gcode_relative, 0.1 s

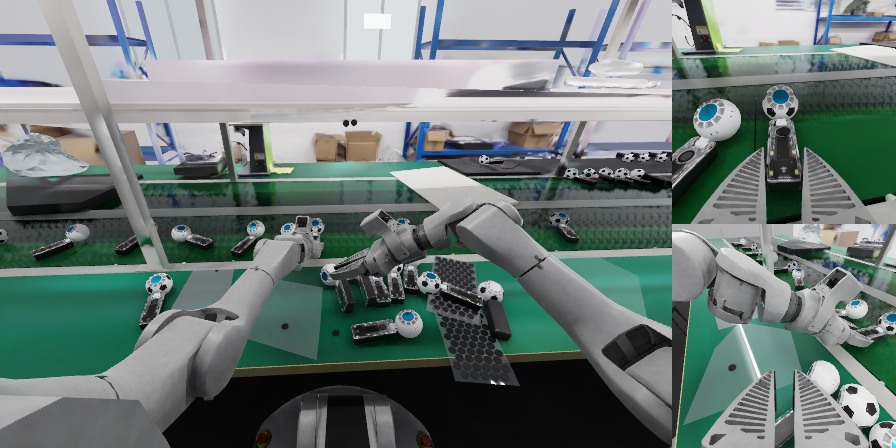R 319 24 117, 29 73 -62, 93 -37 0, 23. L 585 115 25, 86 -9 -50, -10 -100 0, 47. Base. Camera -242 23 573, 87 1 -49, 1 -100 0

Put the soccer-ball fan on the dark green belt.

T1 G91 G1 X0.4 Y-0.2 Z0.4 A0.0 B0.0 C0.0 S24.7
T2 G91 G1 X0.0 Y-0.8 Z-1.1 A0.0 B0.0 C0.0 S34.3
